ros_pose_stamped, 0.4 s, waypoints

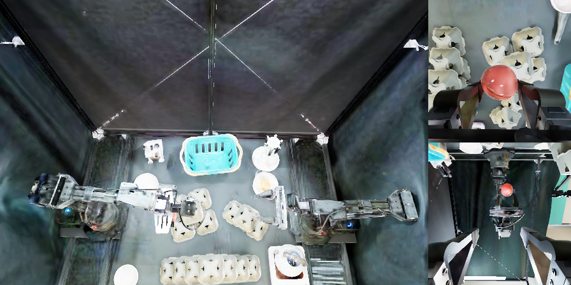R -3 -168 287, 0 100 -4, -100 0 0, 61. L -34 137 242, -2 -18 -98, 100 2 -2, 44. Camera -223 -3 1254, 44 -1 -90, 2 -100 2
right_pose: {position: {x: -0.0028, y: -0.1683, z: 0.2866}, orientation: {x: -0.509, y: 0.508, z: 0.490, w: 0.492}}
right_gripper: {position: 0.0608}
left_pose: {position: {x: -0.0341, y: 0.1369, z: 0.2421}, orientation: {x: 0.697, y: 0.711, z: -0.072, w: 0.056}}
left_gripper: {position: 0.0441}

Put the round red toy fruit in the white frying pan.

right_pose: {position: {x: -0.0029, y: -0.1683, z: 0.2867}, orientation: {x: -0.509, y: 0.508, z: 0.490, w: 0.492}}
left_pose: {position: {x: 0.0882, y: 0.2427, z: 0.1797}, orientation: {x: 0.544, y: 0.835, z: -0.055, w: 0.071}}
left_gripper: {position: 0.0307}
